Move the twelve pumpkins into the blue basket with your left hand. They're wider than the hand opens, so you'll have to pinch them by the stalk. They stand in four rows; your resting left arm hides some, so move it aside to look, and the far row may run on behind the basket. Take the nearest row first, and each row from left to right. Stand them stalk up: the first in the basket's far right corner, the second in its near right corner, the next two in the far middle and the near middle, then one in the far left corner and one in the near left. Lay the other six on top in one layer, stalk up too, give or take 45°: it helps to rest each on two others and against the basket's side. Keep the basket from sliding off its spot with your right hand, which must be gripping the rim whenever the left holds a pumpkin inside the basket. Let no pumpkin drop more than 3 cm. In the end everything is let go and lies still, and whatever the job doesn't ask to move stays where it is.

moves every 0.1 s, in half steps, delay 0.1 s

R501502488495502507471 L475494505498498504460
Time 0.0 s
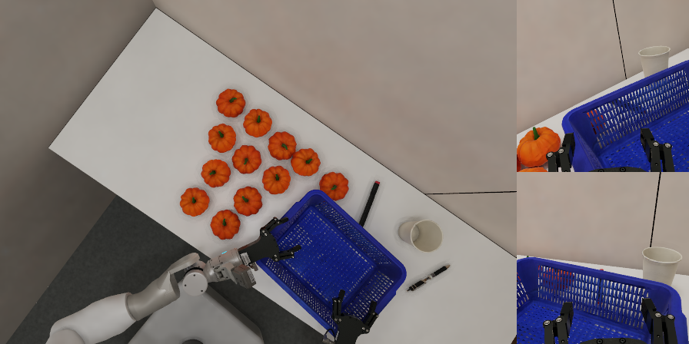C585 R564720193533504594594497467073e511718055 L525724232591504542541517410072e389717171

R505502474492504515471 L452488511493496509460
R507500471490504517481 L434490515490494513464
R507500471490504517495 L430496514488492515483
R507498475490506517500 L428502514488490517493
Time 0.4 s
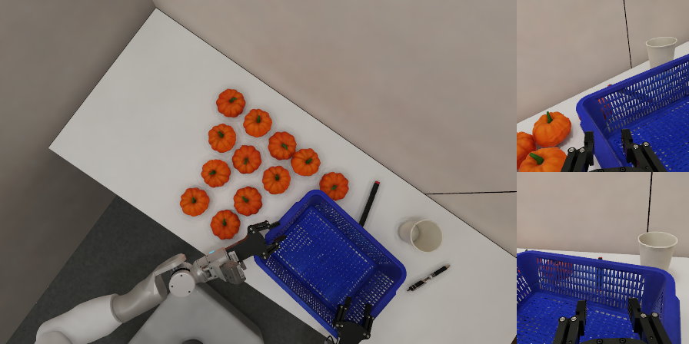C585 R564721189534513593594505465044e510718053 L515723235589513545543514411028e382716171

R507500477490506517500 L428502514486490519500
R504498478490506517500 L428504514484490520500
R504498478490508519500 L428502516484488520500
R504498480492508519500 L428502516484486520500
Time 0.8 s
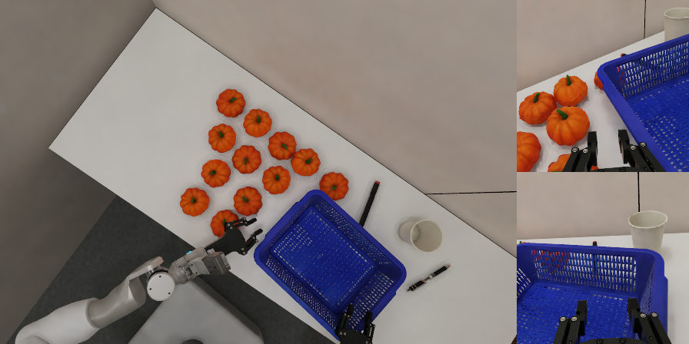C585 R565722184535526590591515460044e509718051 L500725238582531548548510413024e373712170

R506498481492508517500 L430502514482486520500
R506498479490508517500 L430504514482488518500
R504496480490508517500 L430502516482488518500
R506494481492510517500 L428504518482486520500
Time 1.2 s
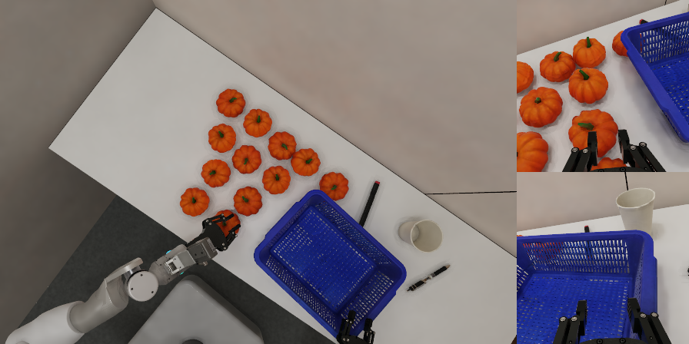C585 R566723180536538585586523454044e506719053 L485727240571550550555505416024e369710168

R506496481492510517500 L430500518484486518500
R506496481492510517500 L430500518484486514500
R508494481492510517500 L430502516484486514500
R505494489497506510500 L458500511491492509500e482484516
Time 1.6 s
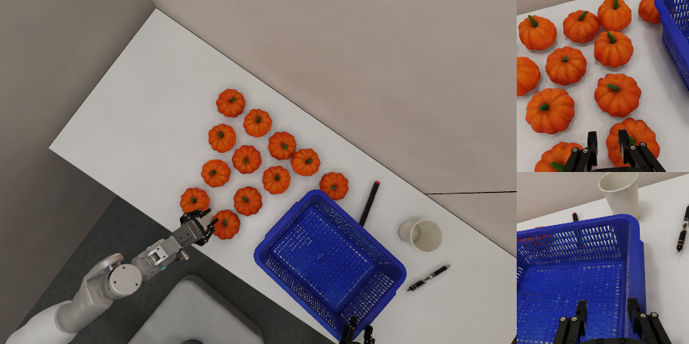C585 R567724176536549580579531446044e503721058 L470728244559565548562502422024e368710168

R507492489497506508500e505500507 L469496511493494505500e471476521
R504500484495506509500e507500507 L456504511493496507500
R508496485495506507500 L454506511493494507500
R503498492497504506500 L469506509495496506500
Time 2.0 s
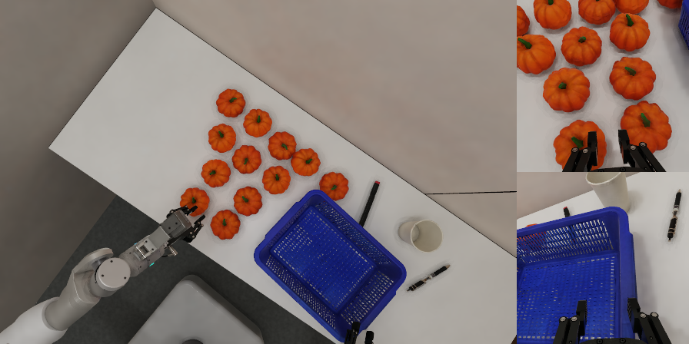C585 R567724173535554576574534442044e503721061 L462728245554571546565500424024e364707171

R505496493500504504500e515498496 L477502505498498504500e477478511
R503498490497504506500e519496488 L475504505e466470512
R503500488496504504500 L475504507500498504500
R501498494 L481506504
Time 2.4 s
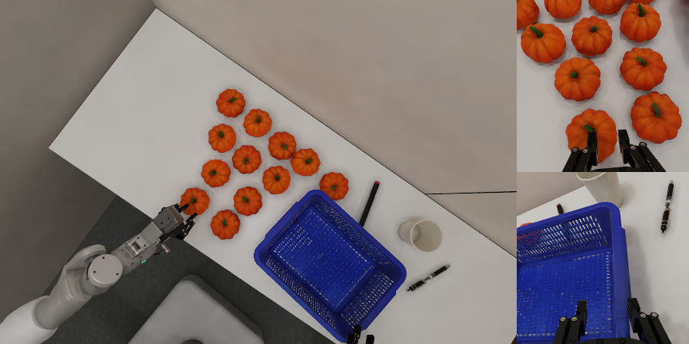C585 R568724171535557574571536439044e504721061 L458729247551573546567500425024e360703172

R503498494498502504500e517496490 L483504504e470468513
R503500492497502506500e524494487 L483504504498498502500e464460518
R507498493 L479506506
R503500494498502502500 L483504504
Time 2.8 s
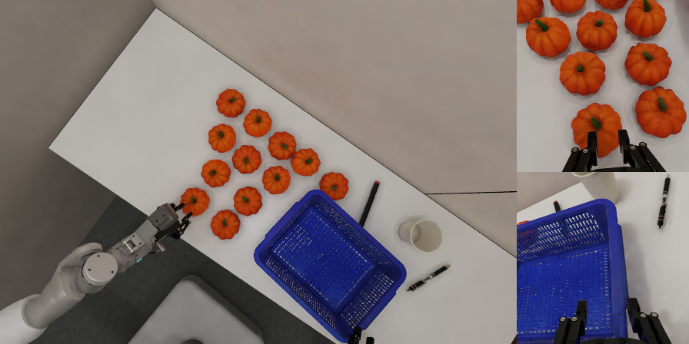C585 R568723170534559573569537438044e506721060 L455729247551574545567499426024e356699174

R502500496 L490504503
Re515494488 L496502502e489484509
Re516494484 Le491486511
L496504502
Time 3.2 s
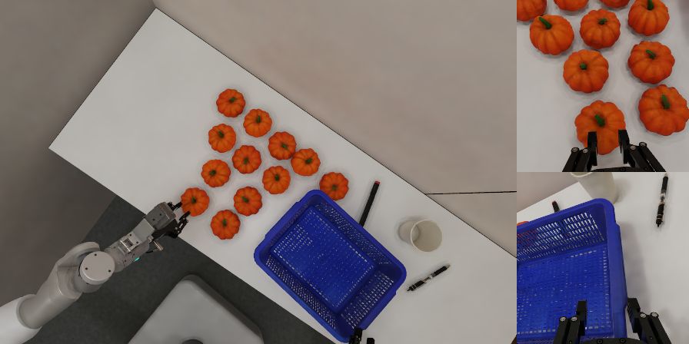C585 R568723169534560573568537437044e508721060 L453729248550574545567499426024e354696174

L498504500
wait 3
R498520500 L508524515496496498500
R496538500 L516546532491494493500
R492546499e513486459 L518550532491494493500e506488533
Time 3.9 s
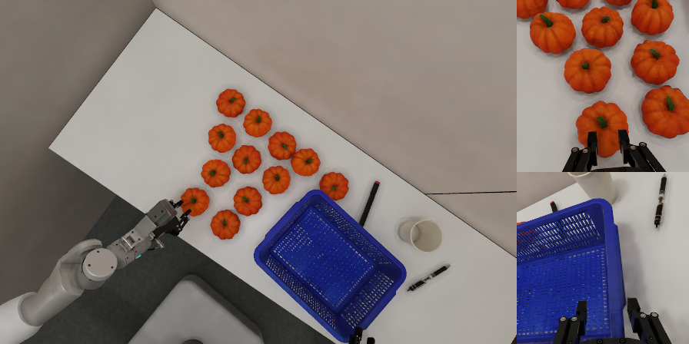C585 R568725169535559572568537437044e509720058 L454733249551574545568497427024e354696176

R492540499e516486464 L515546528493494495500e504484533
R494530499 L510536517
R494524501 L511524509
R498516502 L509512505
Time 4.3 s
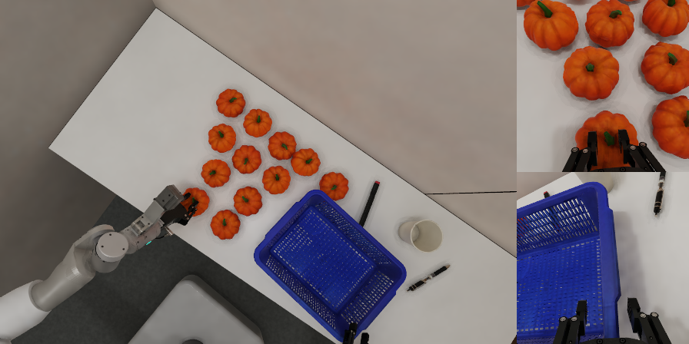C585 R567732169535560572568537437044e510718052 L457741254551574543571492430024e355694180

R498514502 L506510503
R500508502500500500460 L504506502500502500476e497490510
R498504500500500500460 L502506498498502500476e495488509
R498500500500500500470 L498504498500500502487
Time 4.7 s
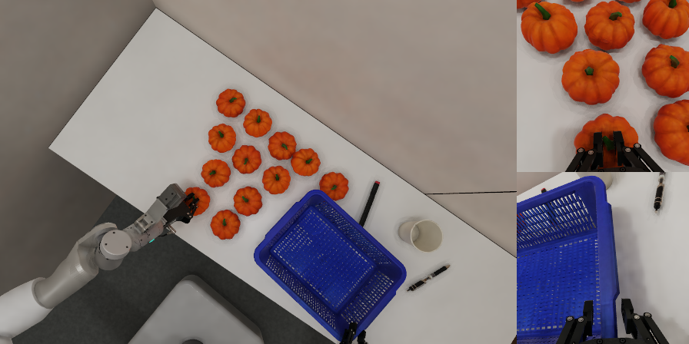C585 R567735169535560572568537437024e510717051 L458742255552574543570492429010e356694181

R498500500500500500484 L498504500500500502494
R500500500500500500483 L500504498500500500494
R500500502502500500483 L498504498498500500494
L500492498
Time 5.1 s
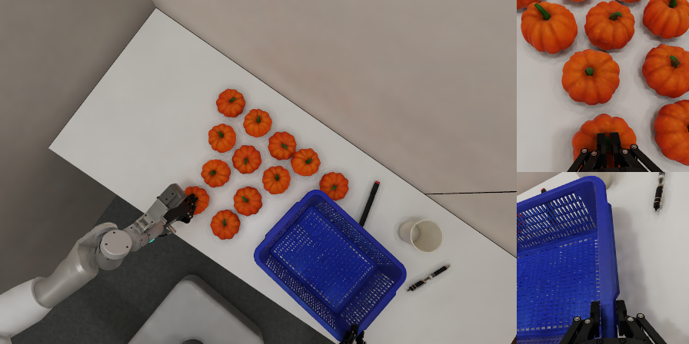C585 R567735169535560572568537437017e510717051 L458742255552574543570492429006e356694182

L500482496
L513460495
L521442492
L533436490e509490527
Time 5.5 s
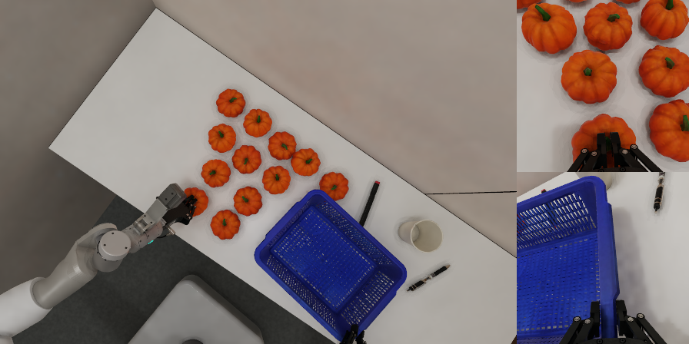C585 R567735169535560572568537437017e510717051 L459738254551575542571491430006e357694183

L535444490e508482533
Re509496495 L529454491
Re509496495 L525464491
L521472492e501478524
